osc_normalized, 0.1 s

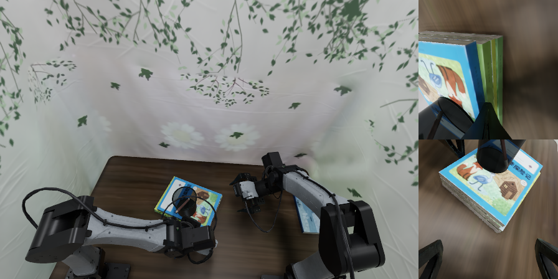R 261 -134 115, -2 74 -67, 90 31 32, 97. L 161 30 53, 59 -8 -81, -75 33 -58, 0. Camera -112 -33 826, 68 2 -73, 6 -100 3

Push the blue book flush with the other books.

[0.000, 0.000, 0.000, 0.000, 0.000, 0.000, -1.00, -0.021, 0.069, -0.010, 0.017, 0.084, 0.013, 1.00]
